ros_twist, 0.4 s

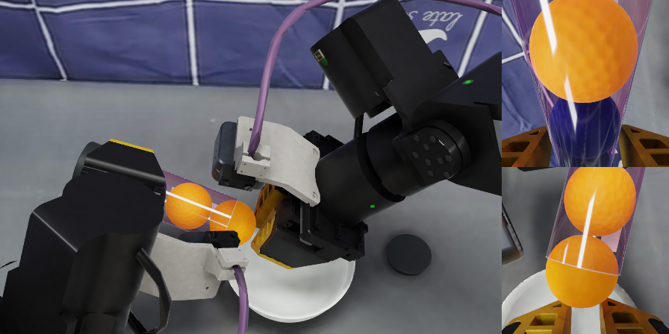R 310 34 72, 4 65 -76, 100 -6 0, 15. L 334 151 108, 92 -2 -40, -37 31 -87, 41. Camera 7 49 583, 59 -1 -81, -1 -100 0

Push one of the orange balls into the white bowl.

right_twist: {linear: {x: -0.002, y: 0.003, z: 0.003}, angular: {x: 0.01, y: -0.01, z: 0.00}}
right_gripper: {position: 0.015}
left_twist: {linear: {x: -0.001, y: 0.000, z: -0.001}, angular: {x: 0.01, y: 0.00, z: -0.01}}
left_gripper: {position: 0.000}
